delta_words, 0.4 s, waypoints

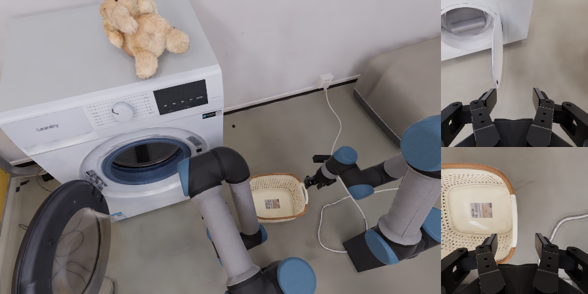R 432 1129 483, -14 99 -2, 99 14 6, 51. L -20 1277 413, -1 83 56, 100 0 1, 51. Camera 1371, 0 85 53, 100 0 0

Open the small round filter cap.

R right 0 tipright 1 close 1 L right 22 up 3 away 5 tipnear 1 cw 1 open 1
